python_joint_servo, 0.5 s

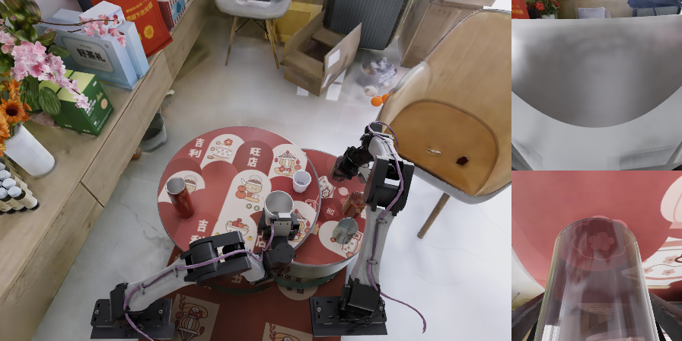R joints -16 148 117 -52 -25 107, 513 -377 -9, 22 38 -90, -86 51 0, 65. L joints -73 150 76 72 -74 0, 296 -117 61, 100 1 0, 1 -100 -2, 80. Camera -129 -27 975, 54 -2 -84, -1 -100 2
right.servo_j([-0.271, 2.581, 2.044, -0.912, -0.436, 1.863])
right.gripper.move(0.065)
left.servo_j([-1.278, 2.610, 1.319, 1.265, -1.293, -0.007])
left.gripper.move(0.080)

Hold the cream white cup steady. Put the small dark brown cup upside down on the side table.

right.servo_j([-0.271, 2.581, 2.050, -0.922, -0.434, 1.864])
right.gripper.move(0.024)
left.servo_j([-1.284, 2.611, 1.315, 1.269, -1.284, -0.012])
left.gripper.move(0.038)
